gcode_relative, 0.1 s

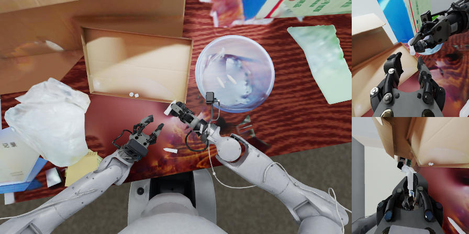R 406 -1 202, 63 76 -15, 6 -24 -97, 13. L 347 63 198, 74 -66 13, -59 -73 -34, 37. Camera 300 1 850, 10 -1 -99, 0 -100 1

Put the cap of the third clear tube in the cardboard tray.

T1 G91 G1 X0.9 Y0.1 Z1.5 A0.7 B0.6 C-1.0 S0.0
T2 G91 G1 X1.6 Y-1.7 Z-0.5 A0.0 B0.0 C0.0 S38.0
